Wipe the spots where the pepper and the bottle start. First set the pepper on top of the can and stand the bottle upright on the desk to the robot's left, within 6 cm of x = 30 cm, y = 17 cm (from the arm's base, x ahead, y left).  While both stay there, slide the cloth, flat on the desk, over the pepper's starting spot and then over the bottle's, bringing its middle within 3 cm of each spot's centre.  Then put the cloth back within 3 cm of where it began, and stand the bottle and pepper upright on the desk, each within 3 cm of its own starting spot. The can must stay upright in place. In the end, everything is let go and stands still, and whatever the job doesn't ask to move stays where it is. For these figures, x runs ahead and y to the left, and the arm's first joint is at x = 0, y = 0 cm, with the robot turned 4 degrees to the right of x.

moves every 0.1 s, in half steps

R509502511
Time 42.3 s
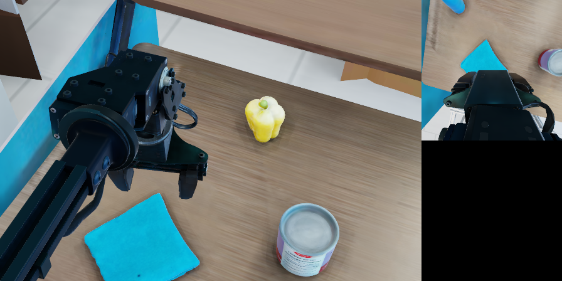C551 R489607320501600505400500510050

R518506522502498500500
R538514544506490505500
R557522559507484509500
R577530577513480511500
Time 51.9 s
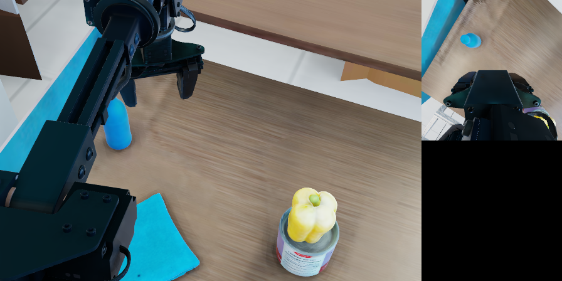C551 R486604351500600501404500471049

R399516571487478491500
R410526562491482493500
R442532537492490495500
R472534518
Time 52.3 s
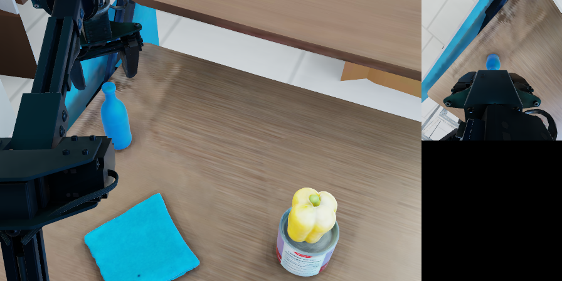C551 R472608361504600495408501460049

R495516506
R506498501502502500500
R506494501
R504496500
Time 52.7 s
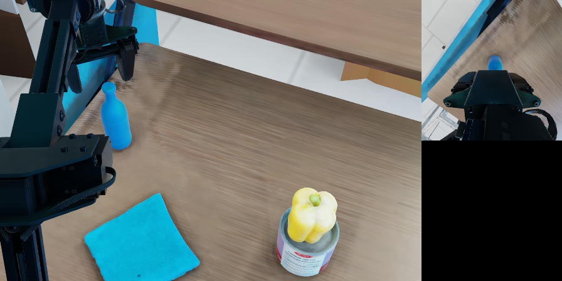C551 R471609362504600494408501460049

R506494501
R506496501
R504496500
R504496500
R504496500
R504496500
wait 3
R506518501500502498487
R512536499500504498487
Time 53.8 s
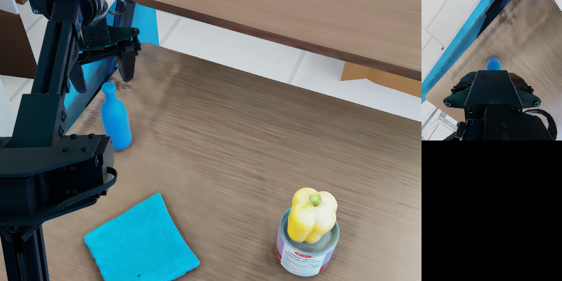C551 R472611362504600496408502461041

R510540497498502498492
R508534497
R502518498
R498506498
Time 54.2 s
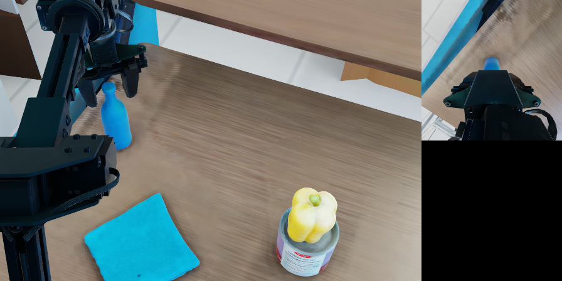C551 R473616362504600495408502462037

hold
hold
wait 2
R500500500500500500463
R500498500500500500463
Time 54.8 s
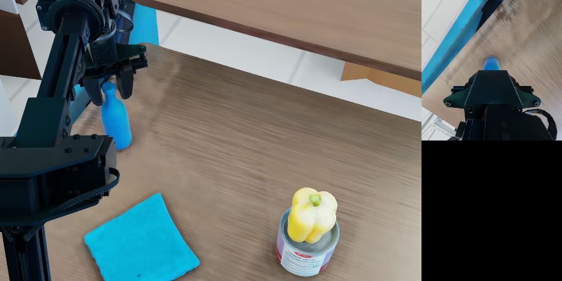C551 R473616362504600495408502462019

R500500500500500500477
R500500500500500500486
R500500500500500500486
R500500500500500500486
R500480498
R500460496
R483462466502496500490
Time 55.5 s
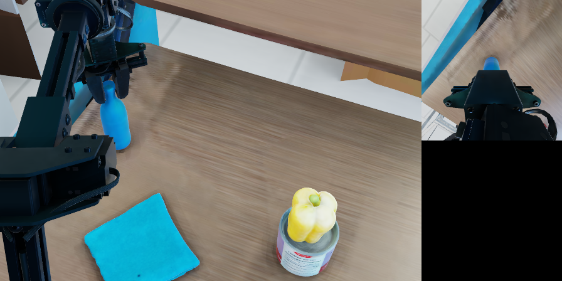C551 R473614361504600494408502462015

R467464441504492500490
R459478416504488500490
R454496411504486500490
R464514436500490500490
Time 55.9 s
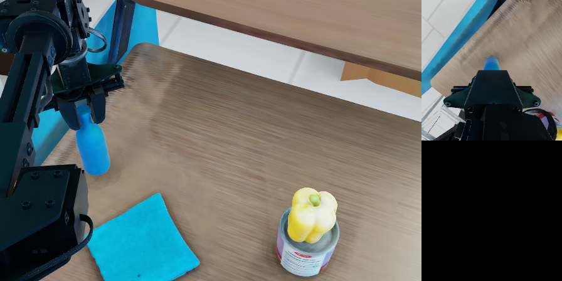C551 R467612347505600495410502457015

R477524468500494500490
R489530489
R495528493498498500490
R498512500
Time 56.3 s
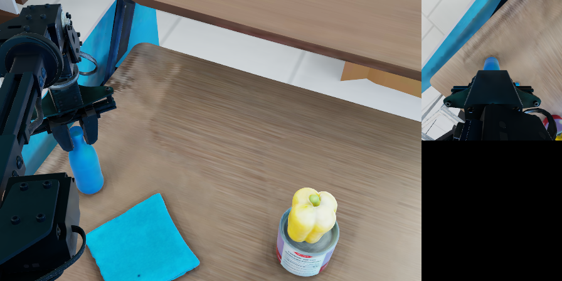C551 R466616344505600496411502455015

R502502500
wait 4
R498500500500500500536
R500500500500500500536
R500500500500500500528
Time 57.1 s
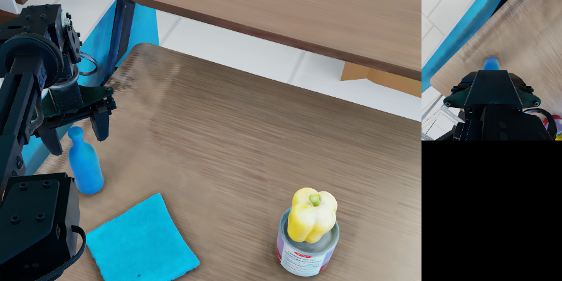C551 R466616344505600496411502455044

R500500500500500500509
R500484500
R502466500
R507462491
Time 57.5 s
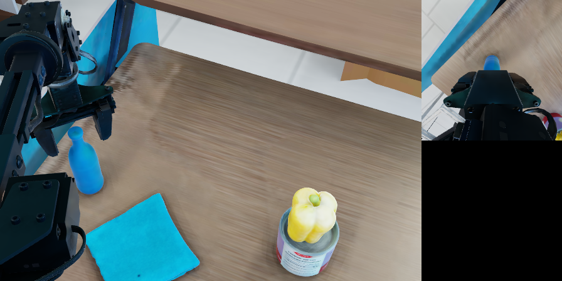C551 R466615343505600494411502455049

R510462483502502500500
R514486455508506503500
R516510431512508505500
R544534412512510505500
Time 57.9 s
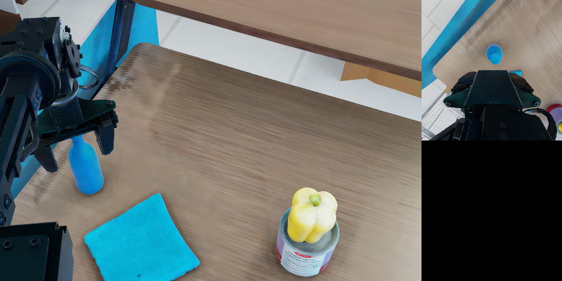C551 R469614334504600499409504458049

R569546408512512505500
R579556423509514507500
R584562441508516505500
R555554467504512504500
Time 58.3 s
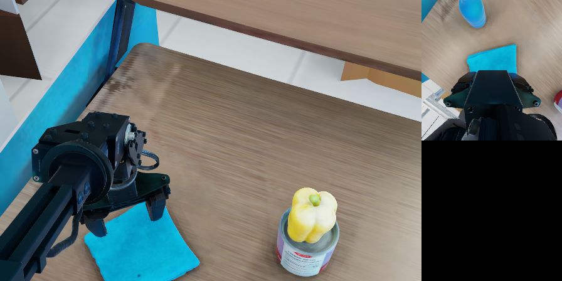C551 R482626321502600506406503465049

R526546484500508504500
R504522498
R498506500500498500500
hold
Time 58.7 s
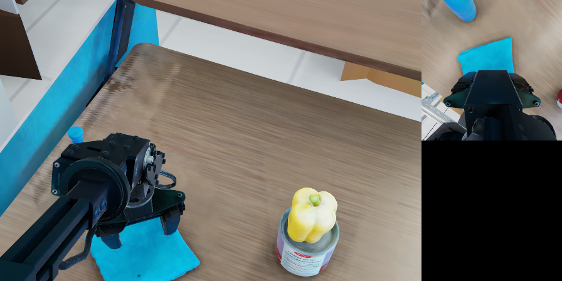C551 R484629320501600507406503467049

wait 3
R496510500
R496518502
R496526500
R496530500496500502500
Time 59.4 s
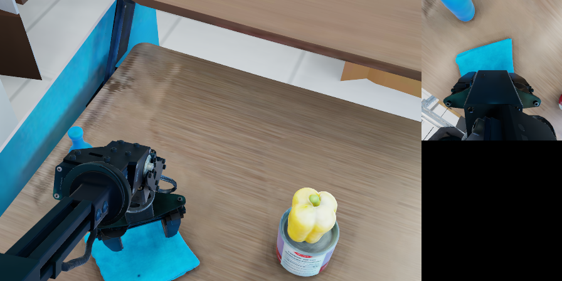C551 R485632321502600508406504468049

R496528498
R496522498
R504514504
R511506513496498502500
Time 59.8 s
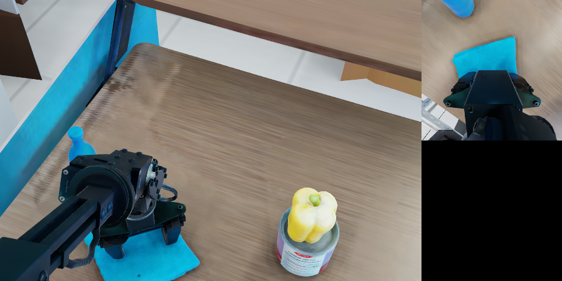C551 R484635321501600506406503466049

R531504535
R549506555
R568506572
R575506579498506502500
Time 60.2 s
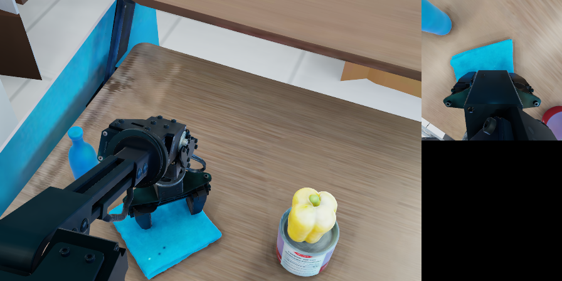C551 R493635332501600506407503464049

R577506583498506502500
R577506581
R579506583
R579508583
